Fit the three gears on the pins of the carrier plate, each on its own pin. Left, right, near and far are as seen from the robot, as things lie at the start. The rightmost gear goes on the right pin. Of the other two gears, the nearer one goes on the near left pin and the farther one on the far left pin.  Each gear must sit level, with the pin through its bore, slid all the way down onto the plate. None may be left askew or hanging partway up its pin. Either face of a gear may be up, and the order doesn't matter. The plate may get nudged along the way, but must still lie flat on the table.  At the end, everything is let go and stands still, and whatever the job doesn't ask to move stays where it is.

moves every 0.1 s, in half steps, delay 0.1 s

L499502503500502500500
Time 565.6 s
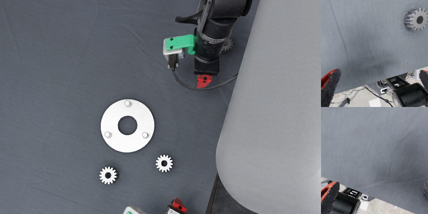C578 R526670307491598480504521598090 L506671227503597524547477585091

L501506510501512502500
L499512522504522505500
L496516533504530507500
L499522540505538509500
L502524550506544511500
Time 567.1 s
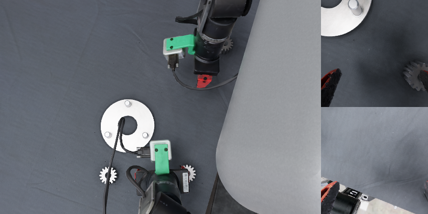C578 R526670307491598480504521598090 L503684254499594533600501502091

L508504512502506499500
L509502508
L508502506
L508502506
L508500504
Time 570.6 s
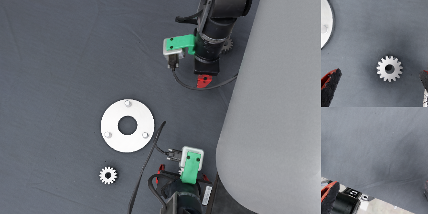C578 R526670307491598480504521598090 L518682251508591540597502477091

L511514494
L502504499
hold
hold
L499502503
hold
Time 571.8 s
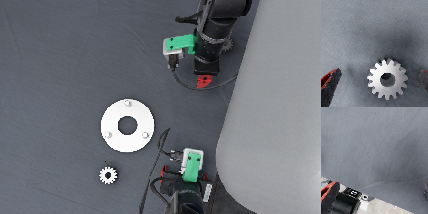C578 R526670307491598480504521598090 L519694251507592539598501481091

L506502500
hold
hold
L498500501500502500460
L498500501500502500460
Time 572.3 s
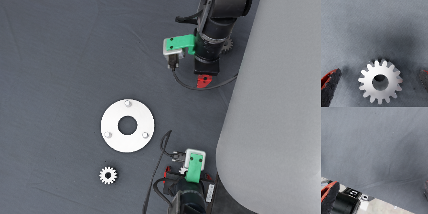C578 R526670307491598480504521598090 L519694251507591540598500481077

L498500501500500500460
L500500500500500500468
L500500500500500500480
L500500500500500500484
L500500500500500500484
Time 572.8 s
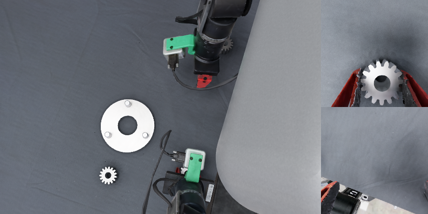C578 R526670307491598480504521598090 L519694251507591540598501481042

L500500500500500500484
L500484500
L500468500
L494440508503504501490
L486420515503506501490
L465420533506506504490
L450426545506506506490
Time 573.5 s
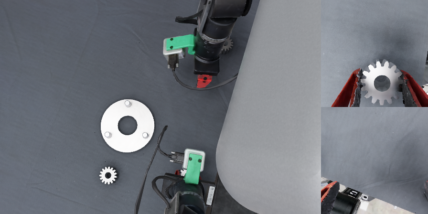C578 R526670307491598480504521598090 L517683251509592537598498481042

L451442542506504504490
L457454536504502505490
L475474521
L490486514
L500494506
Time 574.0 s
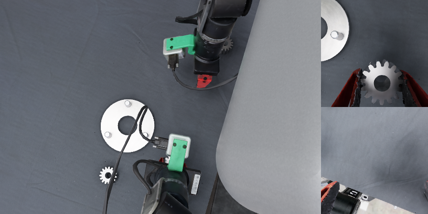C578 R526670307491598480504521598090 L509675257507592538598501480042

L504496505
L504496505
L501498504
L501498504
hold
hold
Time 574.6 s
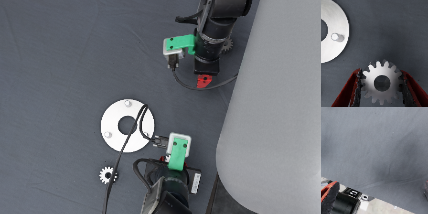C578 R526670307491598480504521598090 L510675257508592539598500480042

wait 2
L492504507
L467514526500502500490
L436522547
L410522560
L410514560
L434504543
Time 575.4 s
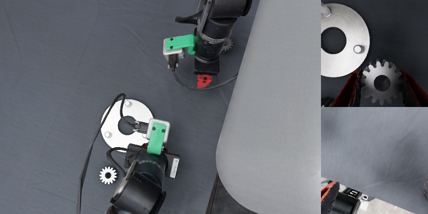C578 R526670307491598480504521598090 L495680268509592539598500479042

L471498520
L496498506
hold
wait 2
L503508508
L507526521
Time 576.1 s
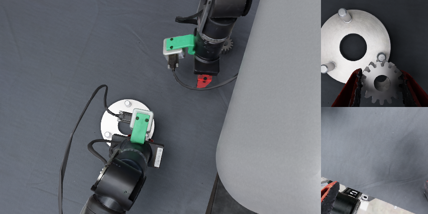C578 R526670307491598480504521598090 L492679270508592539598500479042

L510532524
L511522515
L508510504
hold
hold
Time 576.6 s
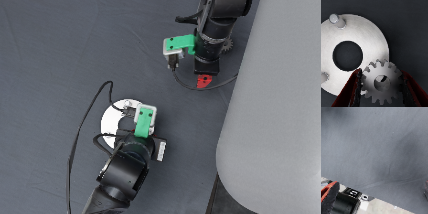C578 R526670307491598480504521598090 L493683274509592539598500478042

hold
L498504501
L499506503
L501508504
L504508505
L503504503
L503506501
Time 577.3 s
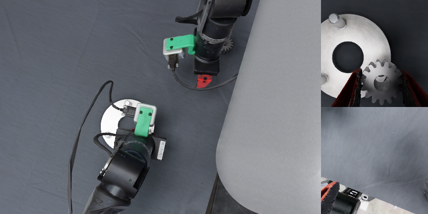C578 R526670307491598480504521598090 L493685274508592539598500479042

L500508500
L500508500
L500508500
L501508502
L501510502
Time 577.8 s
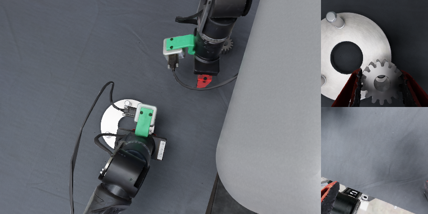C578 R526670307491598480504521598090 L493686274508592539598501478042

L500510500
L501512497
L499512498
L499512498
L499510498
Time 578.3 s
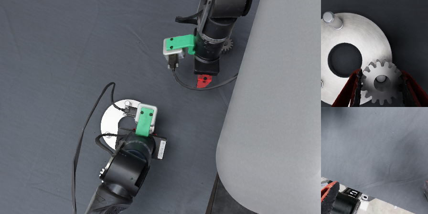C578 R526670307491598480504521598090 L493689275508592539598500478042

L499510498
L500510500
L500508500
L500506500
L500506500
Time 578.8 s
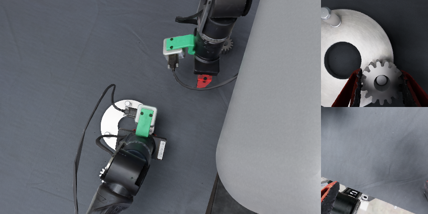C578 R526670307491598480504521598090 L493690274508592539598500479042

L501508502
L501510502
L501510502
L501508502
L501506502
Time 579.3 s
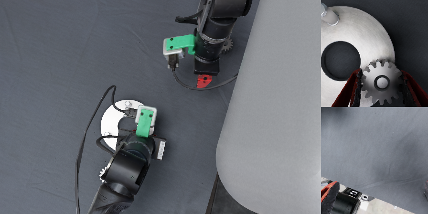C578 R526670307491598480504521598090 L493692275508592538598500479042

hold
hold
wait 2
L500500500500500500529
L500500500500500500529
L500500500500500500521
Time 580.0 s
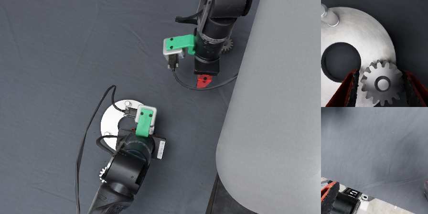C578 R526670307491598480504521598090 L493692275508592539598500478067

L499498498
L501482497
L501468497
L492446488487502504500
L482434477473502507500
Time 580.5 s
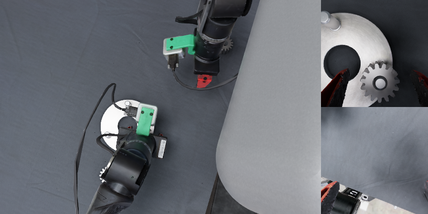C578 R526670307491598480504521598090 L493688273508593535598499479070

L468428475480502509500
L463432470492502507500
L465450465
L464464463
L477480476
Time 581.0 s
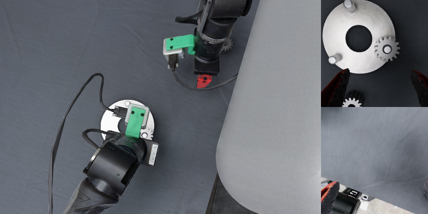C578 R526670307491598480504521598090 L488676268506596526598500478070

L490492489
L498498494
L501498496
L501498496
L503498495
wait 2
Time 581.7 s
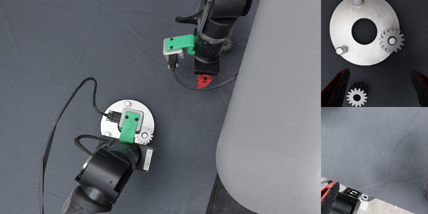C578 R526670307491598480504521598090 L486674266505596526598501478070

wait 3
L481512481496500501500
L440536436491500503500
L408556392486498503500
L418554388485492501500
L457532430491490499500
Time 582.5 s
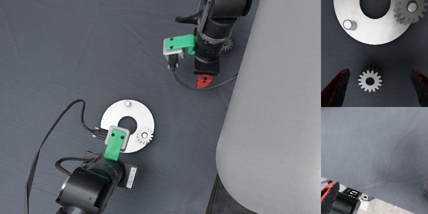C578 R526670307491598480504521598090 L473681251503598519597502476070

L489512474497494499500
L501504497
hold
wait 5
L497524505500504500500
L494568515500512500500
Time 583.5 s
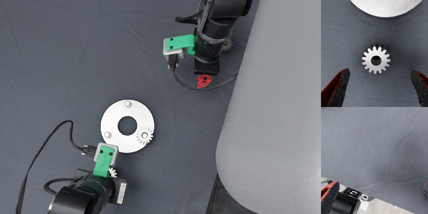C578 R526670307491598480504521598090 L471684248503598519597501477070

L499586515497512499500
L510556509499506496500
L511520507
hold
hold
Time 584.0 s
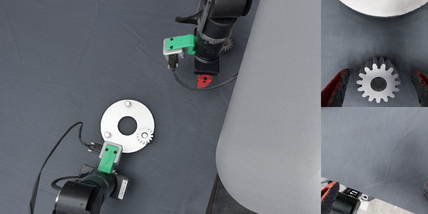C578 R526670307491598480504521598090 L472695250505598518596500471070

hold
L498500501500500500460
L498500501500500500460
L498500501500500500469
L500500500500500500484
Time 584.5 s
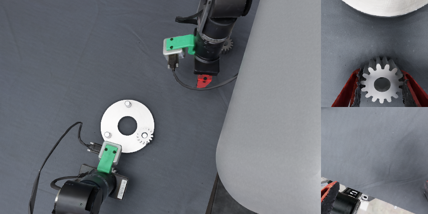C578 R526670307491598480504521598090 L471695250505598518596500471042

L500500500500500500484
L500500500500500500484
L500480500
L500458500
L496430514501496502490
L490412527501490502490
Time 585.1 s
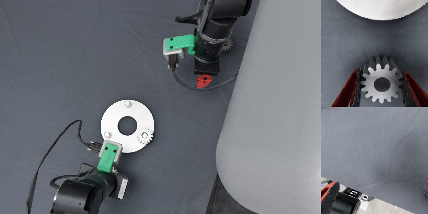C578 R526670307491598480504521598090 L472689251506598518596499474042

L487424536501494504490
L489438544
L496466531
L496484514
L499494503
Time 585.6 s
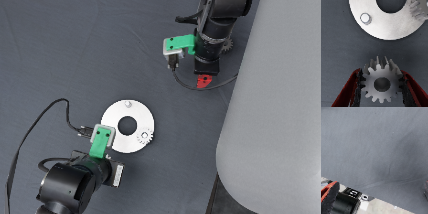C578 R526670307491598480504521598090 L471678257505598519597500476042

L497496499
L497496499
L497496499
hold
hold
hold
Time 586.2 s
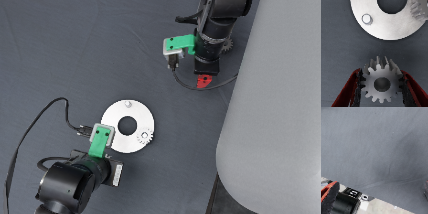C578 R526670307491598480504521598090 L470677257504598519597500476042

hold
L494504525
L486512577500496500490
L487512597
L503504571
L511498532
L505498509
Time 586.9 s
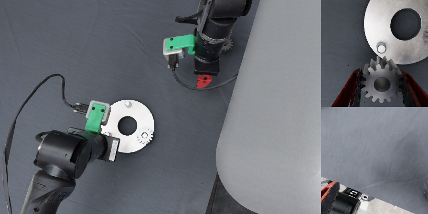C578 R526670307491598480504521598090 L468679270504598518597500478042

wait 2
L501510508
L505528520
L508536525
L513524519
L512510511
